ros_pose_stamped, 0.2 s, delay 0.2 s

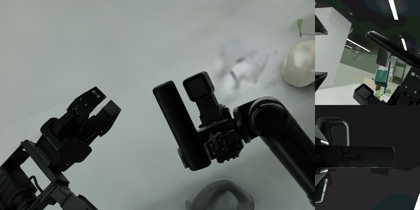R 254 -54 466, -16 49 86, 13 87 -47, 37. L 404 42 445, 34 -93 12, -20 -20 -96, 60. Camera 212 37 1089, 22 -11 -97, -43 -90 0
right_pose: {position: {x: 0.2543, y: -0.0538, z: 0.4657}, orientation: {x: -0.250, y: -0.095, z: -0.045, w: 0.963}}
right_gripper: {position: 0.0367}
left_pose: {position: {x: 0.4039, y: 0.0417, z: 0.4450}, orientation: {x: -0.200, y: 0.631, z: -0.749, w: 0.034}}
left_gripper: {position: 0.0601}

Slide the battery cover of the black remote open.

right_pose: {position: {x: 0.2639, y: -0.0650, z: 0.5127}, orientation: {x: -0.064, y: -0.006, z: -0.010, w: 0.998}}
right_gripper: {position: 0.0000}
left_pose: {position: {x: 0.3606, y: -0.0028, z: 0.5160}, orientation: {x: -0.002, y: 0.691, z: -0.721, w: 0.053}}
left_gripper: {position: 0.0423}
